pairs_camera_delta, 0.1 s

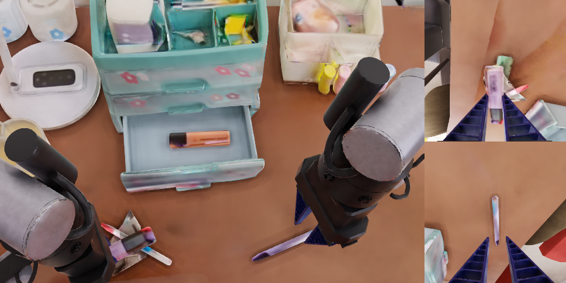R 133 126 831, -16 49 85, 41 82 -40, 29. L -147 159 824, 16 38 91, -41 -82 41, 22. Camera 859, 0 -44 -90

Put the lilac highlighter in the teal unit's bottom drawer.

R: position x=+0 y=+11 z=+22 rotation rx=+0.0 ry=+0.2 rz=+0.4 grip=-1 | L: position x=+21 y=-45 z=-8 rotation rx=+4.7 ry=-0.9 rz=+4.5 grip=-22
